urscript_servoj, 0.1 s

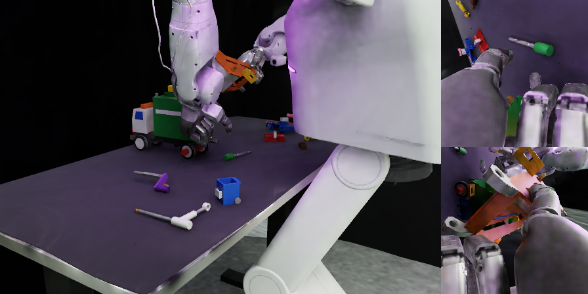R joints 104 -56 -34 70 -37 41 17, 459 -237 213, -43 82 -37, -74 -9 66, 82, tips -50 -49 202, -52 -147 200, -18 -75 99, 1 -78 91, 19 -87 80. L joints 118 -11 -72 99 2 -13 9, 375 20 75, -39 -64 -67, 79 14 -60, 36, tips -46 73 198, -43 118 198, -17 75 101, 3 76 93, 21 82 84. Camera -227 922 338, 54 -80 -26, -83 -56 0
servoj([1.8199, -0.9779, -0.5973, 1.2173, -0.6382, 0.7124, 0.2962]) # right
rq_move(31) # right
set_thumb([-0.050, -0.049, 0.202]) # right
set_index([-0.052, -0.147, 0.200]) # right
set_middle([-0.018, -0.075, 0.099]) # right
set_ring([0.001, -0.078, 0.091]) # right
set_little([0.019, -0.087, 0.080]) # right
servoj([2.0672, -0.1908, -1.2587, 1.7343, 0.0436, -0.2281, 0.1522]) # left
rq_move(159) # left
set_thumb([-0.046, 0.073, 0.198]) # left
set_index([-0.043, 0.118, 0.198]) # left
set_middle([-0.017, 0.075, 0.101]) # left
set_ring([0.003, 0.076, 0.093]) # left
set_little([0.021, 0.082, 0.084]) # left

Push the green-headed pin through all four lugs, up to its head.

servoj([1.8244, -0.9765, -0.6041, 1.2173, -0.6370, 0.7114, 0.2987]) # right
rq_move(146) # right
set_thumb([-0.050, -0.048, 0.202]) # right
servoj([2.0664, -0.1870, -1.2638, 1.7394, 0.0295, -0.2469, 0.1628]) # left
rq_move(151) # left
set_thumb([-0.045, 0.074, 0.198]) # left
set_index([-0.043, 0.117, 0.198]) # left
